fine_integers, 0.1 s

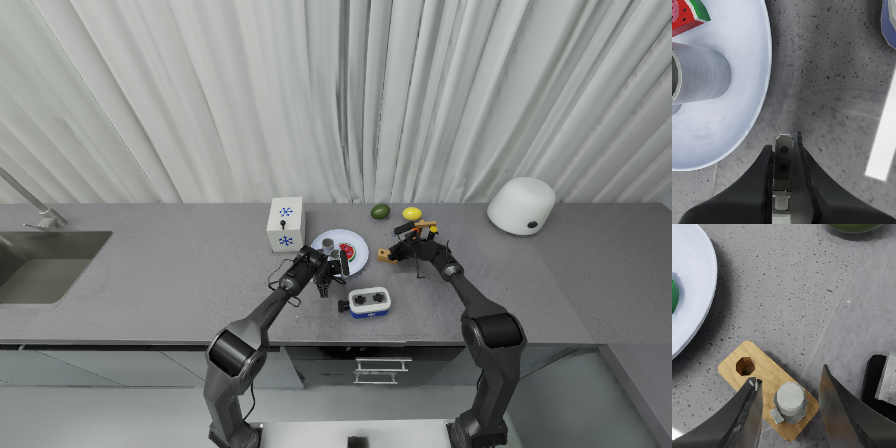R 512 -178 74, 63 30 -71, 44 -90 1, 30. L 392 74 84, 36 -10 -93, -93 -8 -35, 9. Camera -64 31 822, 69 0 -73, -2 -100 -2
51158,-17816,7414,-26934,-6249,-11031,3011,39245,7381,8407,-21324,20061,-5025,900

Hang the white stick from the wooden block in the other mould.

51141,-17818,7716,-26883,-6246,-11145,0,40294,7888,11138,-18054,20610,-5394,0
